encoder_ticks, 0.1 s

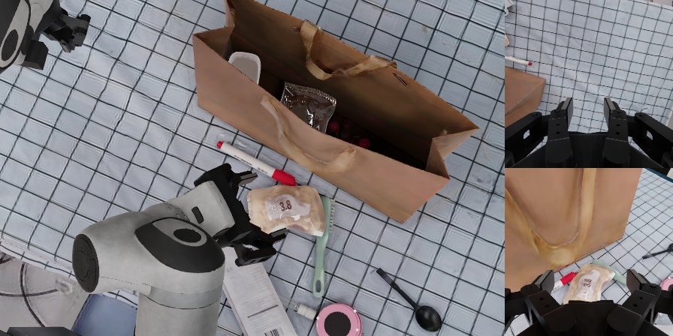R joints 19 5 32 -139 -61 121 87, 399 16 170, 55 -47 -69, -61 -79 5, 85. L joints -4 -16 15 -127 5 112 131, 460 352 343, 0 0 -100, -21 98 0, 38. Camera 235 -37 1350, 17 8 -98, 41 -91 0
2264,2102,2413,467,1354,3421,3034,85,1999,1868,2220,599,2101,3322,3544,38

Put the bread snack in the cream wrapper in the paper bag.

2316,2267,2407,543,1265,3308,3213,85,1999,1868,2220,599,2101,3322,3544,38
